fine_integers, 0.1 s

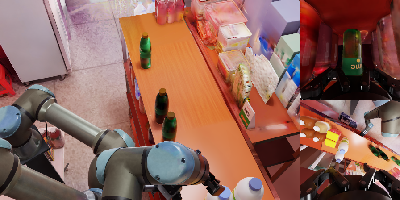R 381 -365 805, 49 2 -87, 0 100 2, 88. L 528 -224 157, 83 -51 -22, 53 85 0, 64. Camera 79 -512 1539, 37 47 -80, 79 -62 0
38134,-36475,80501,-8,26320,220,8758,52772,-22431,15652,4960,17404,-3966,6362

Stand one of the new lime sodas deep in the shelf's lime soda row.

38134,-36477,80501,-7,26320,219,8760,54090,-22963,15375,4732,17451,-3791,2402
